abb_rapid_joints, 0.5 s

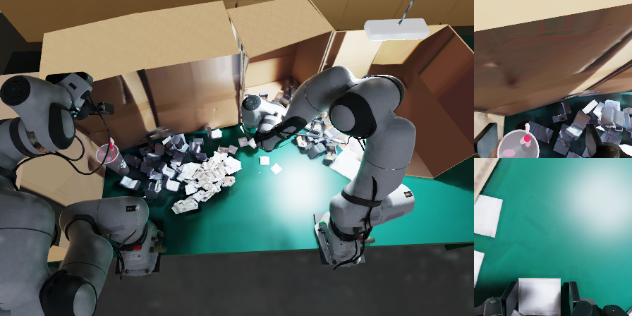R joints 9 26 27 -130 -38 149 114, 427 -97 17, 10 -10 -99, -73 -68 0, 56. L joints 4 -63 8 -159 2 123 6, 350 470 394, 47 -2 -88, 3 -100 4, 89. Camera -219 4 1156, 44 -1 -90, -4 -100 -1
T_ROB_R: MoveAbsJ [9.4,25.9,26.8,-129.9,-38.4,149.2,114.4], vmax, fine, tool0;
T_ROB_R: g_MoveTo 56.0;
T_ROB_L: MoveAbsJ [3.9,-62.7,8.2,-158.7,2.4,123.2,5.8], vmax, fine, tool0;
T_ROB_L: g_MoveTo 89.4;

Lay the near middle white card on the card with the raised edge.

T_ROB_R: MoveAbsJ [9.7,27.1,26.6,-128.7,-38.6,149.1,114.7], vmax, fine, tool0;
T_ROB_R: g_MoveTo 55.8;
